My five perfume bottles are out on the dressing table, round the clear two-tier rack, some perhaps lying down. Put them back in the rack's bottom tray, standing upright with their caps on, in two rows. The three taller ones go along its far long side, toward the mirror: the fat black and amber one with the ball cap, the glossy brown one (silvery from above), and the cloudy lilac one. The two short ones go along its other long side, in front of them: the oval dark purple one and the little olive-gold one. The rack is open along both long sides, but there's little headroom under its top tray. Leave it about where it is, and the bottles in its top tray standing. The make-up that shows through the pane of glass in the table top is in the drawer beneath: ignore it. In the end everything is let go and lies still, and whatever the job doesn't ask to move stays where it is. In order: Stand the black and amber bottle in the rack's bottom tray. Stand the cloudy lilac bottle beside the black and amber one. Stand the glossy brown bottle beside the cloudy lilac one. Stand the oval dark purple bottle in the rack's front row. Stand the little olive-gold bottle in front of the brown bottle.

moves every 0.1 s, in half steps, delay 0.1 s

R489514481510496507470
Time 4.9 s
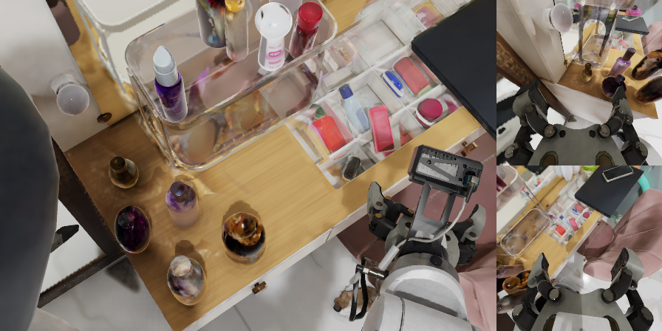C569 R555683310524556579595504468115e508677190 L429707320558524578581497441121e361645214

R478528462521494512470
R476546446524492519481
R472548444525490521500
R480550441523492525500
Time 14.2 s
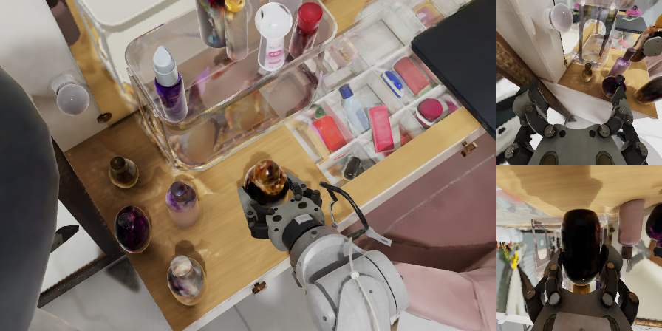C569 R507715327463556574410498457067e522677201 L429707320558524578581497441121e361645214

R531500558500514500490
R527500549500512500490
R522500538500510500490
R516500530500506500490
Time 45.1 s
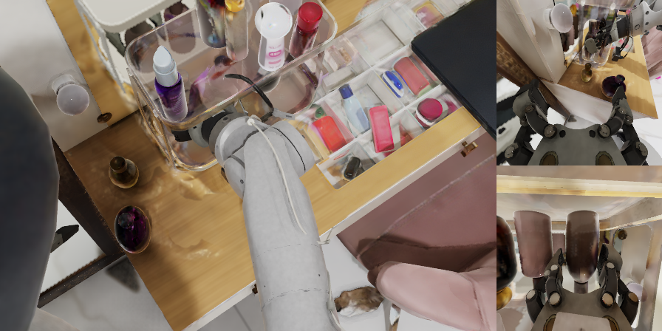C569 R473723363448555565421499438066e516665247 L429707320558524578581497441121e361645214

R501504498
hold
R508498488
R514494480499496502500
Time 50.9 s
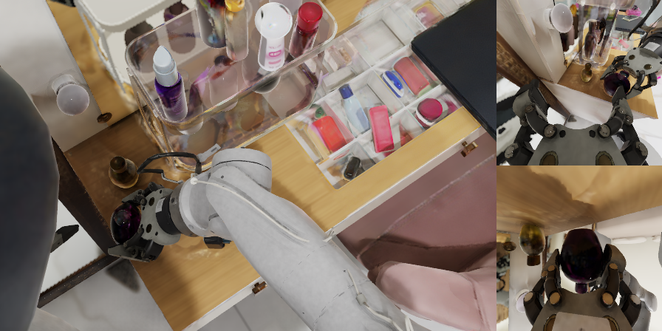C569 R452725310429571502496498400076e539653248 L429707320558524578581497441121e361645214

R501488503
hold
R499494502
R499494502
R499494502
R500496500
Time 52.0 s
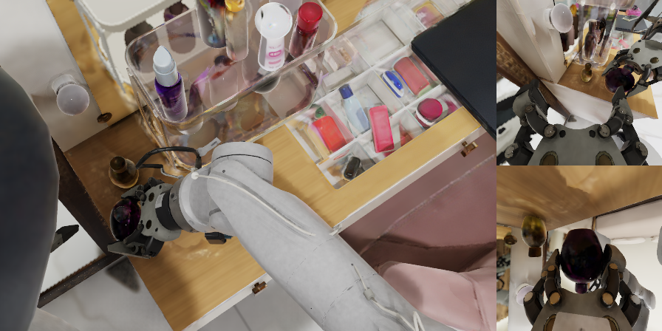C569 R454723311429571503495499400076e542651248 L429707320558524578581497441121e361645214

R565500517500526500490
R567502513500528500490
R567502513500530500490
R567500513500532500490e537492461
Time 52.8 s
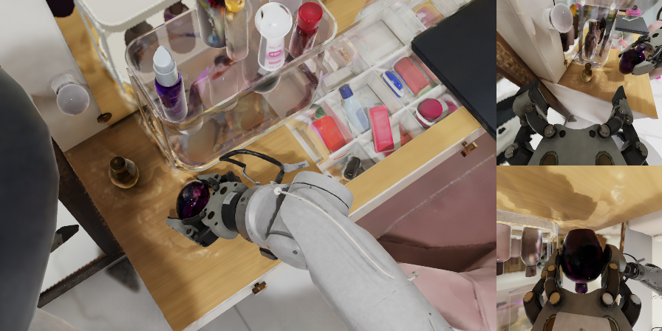C569 R480722319437570534452500412076e555649234 L429707320558524578581497441121e361645214

R559500529498532499490
R558500531500532500490
R556500532500532500490
R556502535500532500490
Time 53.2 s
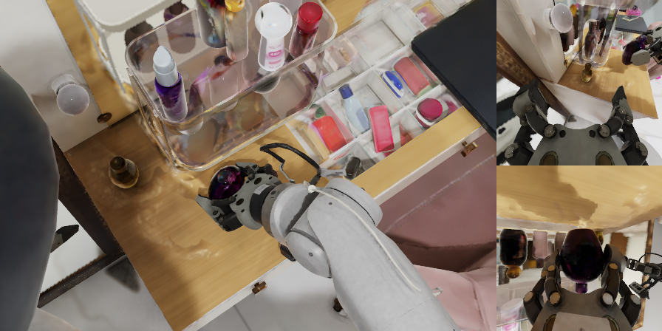C569 R492721327448571548432499427076e557649230 L429707320558524578581497441121e361645214

R554500536500532500490e494514486
R556502537498532499490e492516489
R552504535499528502490
R543502530499524502490
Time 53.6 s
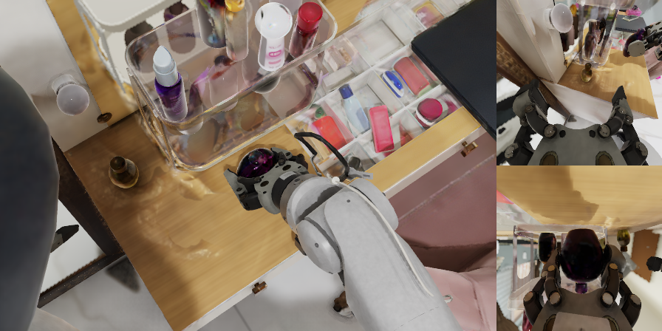C569 R503721335459571558418499443076e556651228 L429707320558524578581497441121e361645214

R533502523500518500490
R524502519500512500490
R522504515500510500490
R520502514500510500490
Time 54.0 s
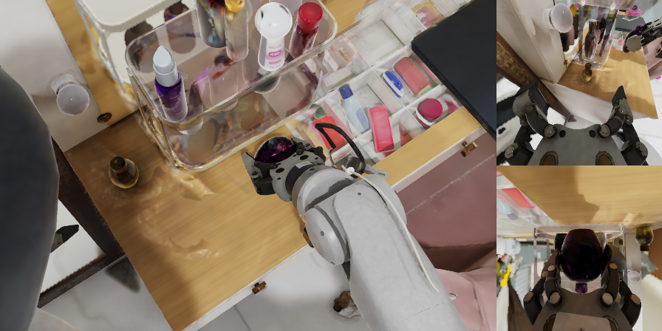C569 R509721339466571562412499452076e556651229 L429707320558524578581497441121e361645214

R514502512500508500490
R512502508500506500490
R510502507498506499490
R512502508
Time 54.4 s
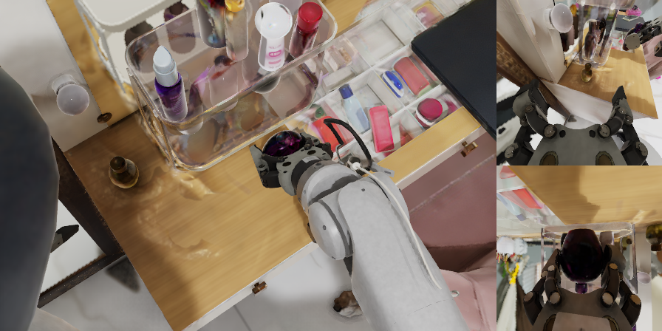C569 R512721341469571563410499457076e555652229 L429707320558524578581497441121e361645214

R511502510500504500490
R513500509500504500490
R506500505
R503500504e495508497
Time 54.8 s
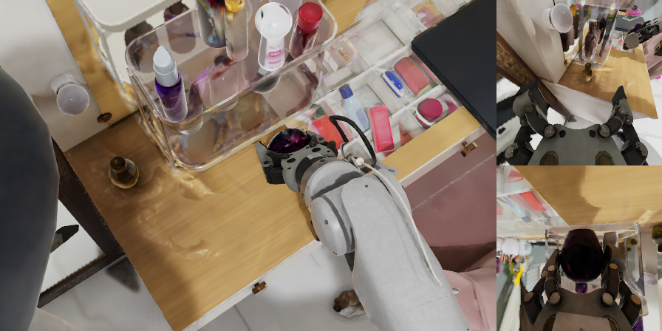C569 R514721342470571564409499459076e555652230 L429707320558524578581497441121e361645214

Re495508497
R498502499
R497504496
R498504499
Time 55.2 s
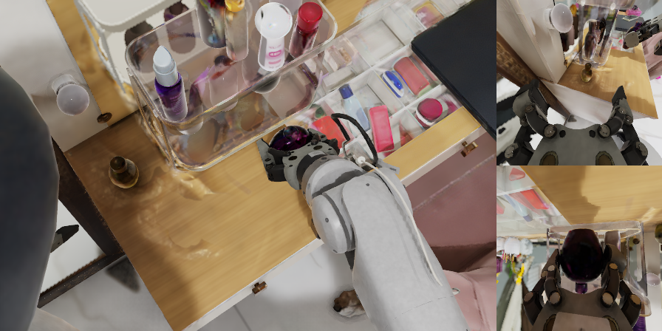C569 R514721343471571564409499459076e554653230 L429707320558524578581497441121e361645214

R498504499
hold
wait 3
R490496520504502502490
R482494540
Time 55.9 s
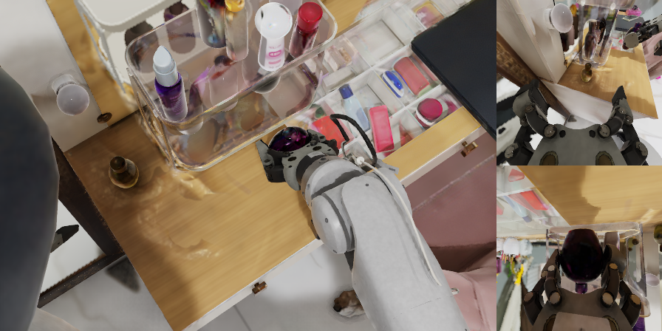C569 R513721344470571564409499459076e553653231 L429707320558524578581497441121e361645214

R474492556505502503490
R473488563507502504490
R472494562509502504490
R474498561507502504490
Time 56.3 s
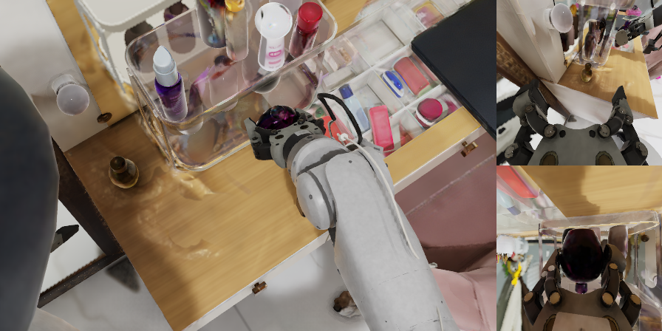C569 R508721355470567568408499460076e547654239 L429707320558524578581497441121e361645214

R484498537
R487506531
R489516530502502501490e463508524
R489516526e467508522
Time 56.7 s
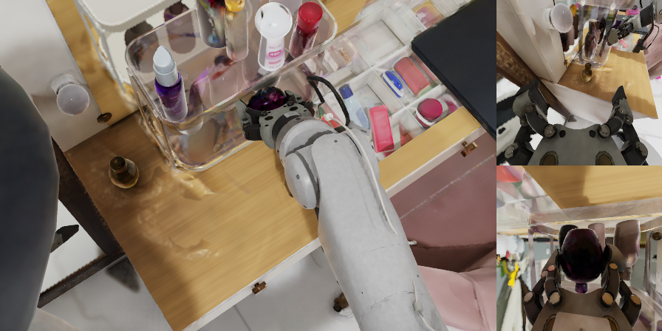C569 R505723363470566569408499461076e540655245 L429707320558524578581497441121e361645214

R488516516
R491518509498500499490
R493518505496498498490
R493512505
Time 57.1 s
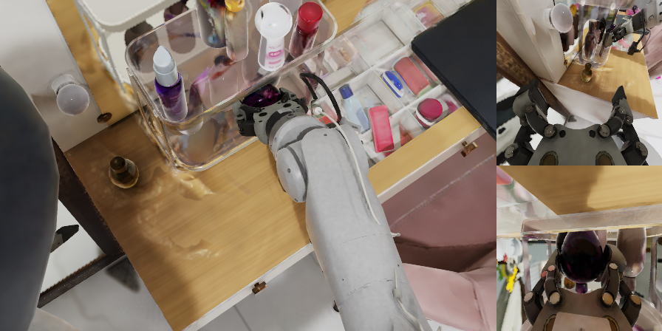C569 R503727364469567568408498461076e536656248 L429707320558524578581497441121e361645214

R496508507499500497490
R499508506497498496490
R504508506493498496490
R508510506493498496490
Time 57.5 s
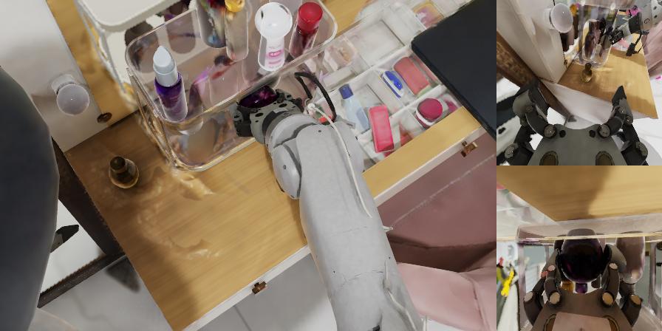C569 R503729364470569565408499460076e534655250 L429707320558524578581497441121e361645214

R504504506
hold
hold
hold
